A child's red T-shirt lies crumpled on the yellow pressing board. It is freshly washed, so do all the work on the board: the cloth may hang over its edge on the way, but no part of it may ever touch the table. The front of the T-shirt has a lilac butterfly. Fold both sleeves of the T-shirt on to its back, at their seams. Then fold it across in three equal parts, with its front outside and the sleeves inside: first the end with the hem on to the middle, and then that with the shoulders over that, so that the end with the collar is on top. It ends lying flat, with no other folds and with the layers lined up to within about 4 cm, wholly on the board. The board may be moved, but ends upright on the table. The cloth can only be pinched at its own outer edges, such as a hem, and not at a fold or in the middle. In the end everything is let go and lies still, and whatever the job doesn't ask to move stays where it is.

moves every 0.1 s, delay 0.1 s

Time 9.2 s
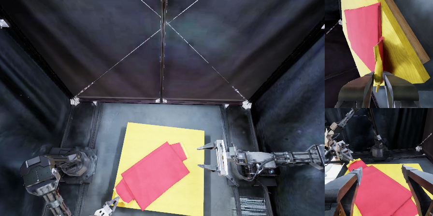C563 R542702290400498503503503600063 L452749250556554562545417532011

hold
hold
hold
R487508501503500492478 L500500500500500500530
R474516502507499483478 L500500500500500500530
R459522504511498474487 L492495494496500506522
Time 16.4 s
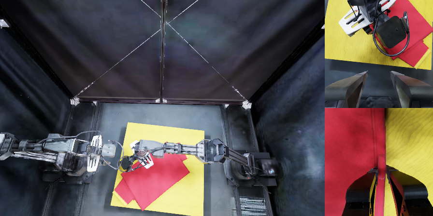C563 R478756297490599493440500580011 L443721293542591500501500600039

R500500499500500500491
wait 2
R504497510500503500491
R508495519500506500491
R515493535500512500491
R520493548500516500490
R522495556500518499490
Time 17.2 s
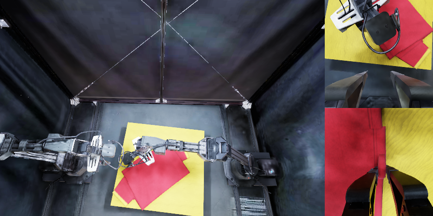C563 R480755304489599493447500585011 L443721293542591500501500600039

R524497558500519499490
R524498558500519499491
R524499558500519500490
R524500557500518500490
R524500557500517499490
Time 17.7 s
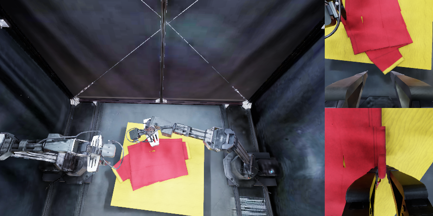C563 R489754328488599497473500596011 L443721293542591500501500600039

R523498552500516499490
R522494547501515499490
R517483528503512500490
R513473510505508500490
R508459489508504500490
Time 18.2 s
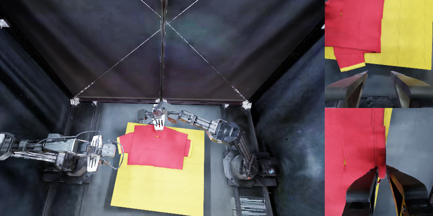C563 R498751348487599502495498600011 L443721293542591500501500600039

R506455474508501499490
R504454463509499499490
R503454459510498499490
R504456460510499499490
R503458459510499499490
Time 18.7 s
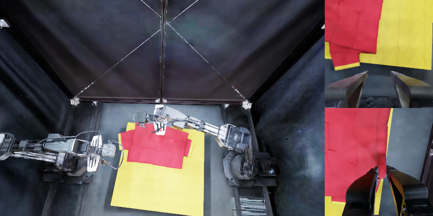C563 R499730337487598515498484599011 L443721293542591500501500600039

R501458458511499500490
R500457457512499500490
R500462453512499501490
R501467451512499500491
R501473448512500500490
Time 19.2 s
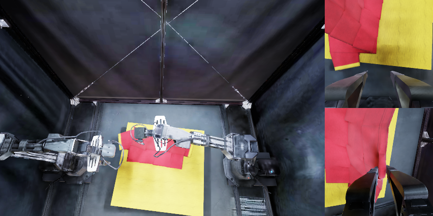C563 R500713319488594531497469595011 L443721293542591500501500600039

R501479445512500500491
R500485446512500500490
R500490450511500500490
R499497461509500499491
R498500473507500499491
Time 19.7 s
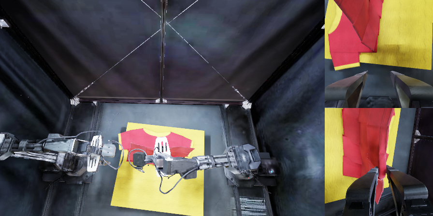C563 R501703296486588545498454589011 L443721293542591500501500600039

R497503487504501499491
R497505495503501499491
R497506499
R497507498
R497507498
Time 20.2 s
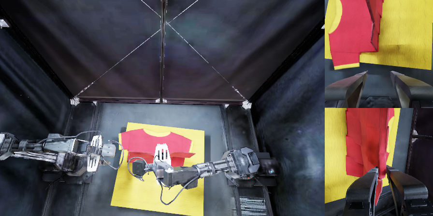C563 R501702292485586549498451587011 L443721293542591500501500600039

R497507498
R498505497
R499503497
hold
hold
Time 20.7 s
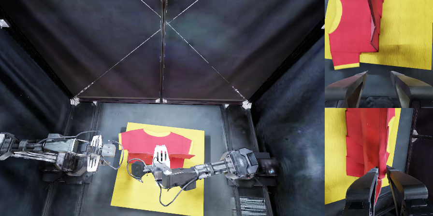C563 R500704291486586550498450586011 L443721293542591500501500600039

hold
hold
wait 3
R500505488503500499491
R500508476506500499491
R501513459509499500491
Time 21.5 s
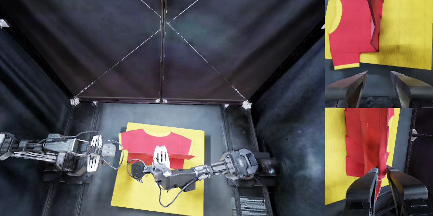C563 R500705290487585552498448585011 L443721293542591500501500600039

R501514449511498501491
R502519446512499500491
R502524448512499499491
R502528452509500500491
R501530455507500501491
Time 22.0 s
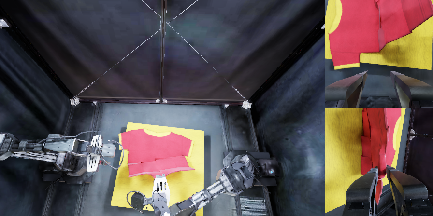C563 R501713268487575564497435576011 L443720293542591500501500600039

R501533459506500501491
R501535460505500501491
R501535466506500503491
R501535471506500504491
R501534478508500506491
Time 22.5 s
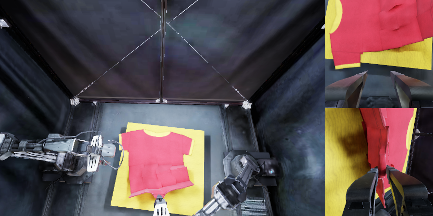C563 R501729250485569571499428570011 L443720293542591500501500600039

R501536484510500507491
R501534487510500506491
R502532489510500506491
R502524492508500504491
R501517495506500503491
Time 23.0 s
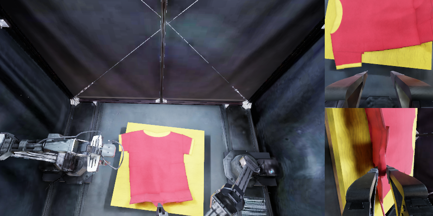C563 R501744243480558579508421560011 L443720293542591500501500600039

R501508498503500501491
R501503500
R501499502
hold
R501498501
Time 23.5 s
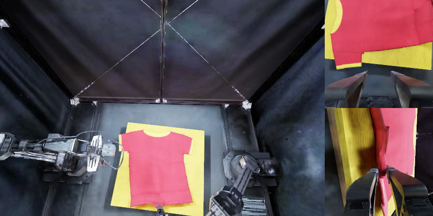C563 R501748241479555581509419558011 L443720293542591500501500600039

R501498501
R501497501
hold
R501498500
R501496500
R500497499
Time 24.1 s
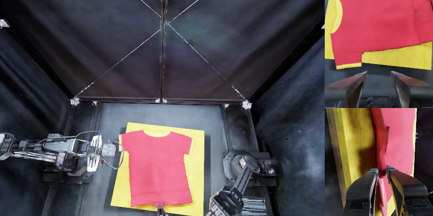C563 R501748242479554581508418557011 L443720293542591500501500600039

R500496500
R500496500
R500497500
R500498500
hold
hold
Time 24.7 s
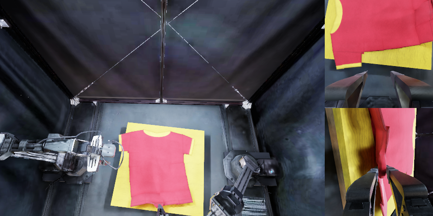C563 R501748242479555581509418557011 L443720293542591500501500600039

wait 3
R500500500501500500531 L501504504498492502500
R499500499500500500531 L502508508495484504500
R499497492492501500523 L503514513493476506500
R501494484485501500505 L503517517492471508500
R501486495480505502500 L503520519491468509500
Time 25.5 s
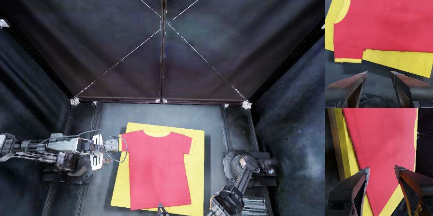C563 R501747240479558579509421561040 L444723295537593502480506598039

R500479512478510503500 L502522520491466509500
R501476543480517504500 L501522521492465508500
R503478570482522503500 L500523520492465509500
R509482583483526503500 L499524520492466509500
R515485584484528503500 L498526521493466509500
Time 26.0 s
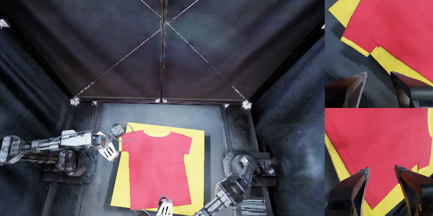C563 R503738252488578562527443577040 L446732304523597505431513571039

R523490578483530504500 L497526522493465508500
R528494575483532505500 L496527521494466508500
R534500570483534506500 L495529521494465509500
R537503566483535507500 L495531521495465509500
R539508558483536507500 L494531519495468508500
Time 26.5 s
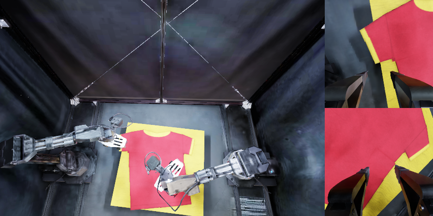C563 R515731286504591541569468565040 L446742313509600504403508522039

R540512552484537507500 L493531517496471507500
R542519543485537507500 L493525512497479506500
R542524538485537507500 L493520508498486505500
R541532532486537507500 L495512503499493503500
R540539527487537507500 L495506501500497502500
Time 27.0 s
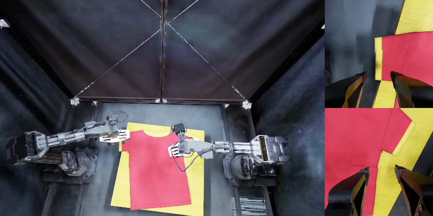C563 R534735307506599516598491520040 L445752319501600500401501487039

R534545520489532505500 L495504499
R528548515490527504500 L495503499
R519541508493518502500 L495502499
R512532505495511500500 L494503499
R506522502496505499500 L496502499
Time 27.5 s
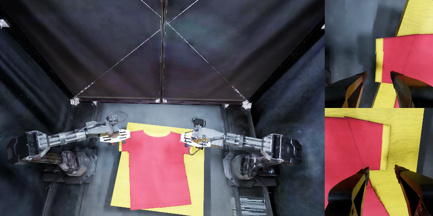C563 R546749314499600503598502480040 L445754319500600500401500485039

R503515501497502498500 L497500499
R503511501498502497500
R503510501498501497500
R502510501498501497500
R502510502498501497500
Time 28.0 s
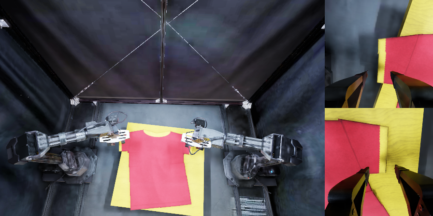C563 R547751314498600501597502477040 L444754319499600500401499485039

R502509501498501497500
R502507501
R501504499
R500502499
hold
